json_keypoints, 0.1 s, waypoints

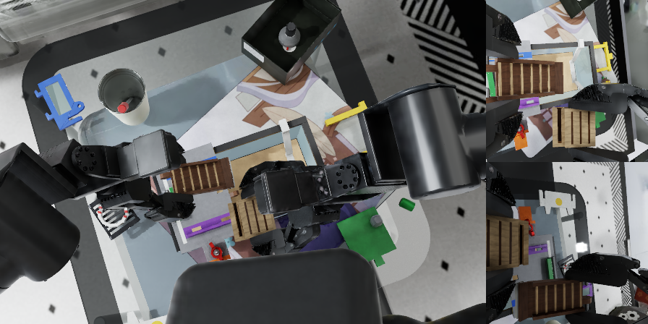R 232 -30 256, 8 62 -78, 99 -13 0, 60. L 319 44 266, -6 -55 -83, -99 13 -1, 48. Camera 130 16 1174, 20 -7 -98, -33 -94 0
{"right": {"points": [222.6, -103.4, 349.8, 192.9, -24.4, 255.7, 272.1, -34.7, 255.9]}, "left": {"points": [326.3, 109.8, 366.0, 285.0, 48.3, 265.6, 352.4, 39.7, 266.1]}}

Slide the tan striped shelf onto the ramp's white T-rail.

{"right": {"points": [230.9, -104.4, 349.7, 222.8, -27.3, 256.0, 261.3, -32.4, 256.6]}, "left": {"points": [326.7, 109.6, 366.7, 307.5, 45.5, 266.4, 330.8, 42.5, 266.6]}}
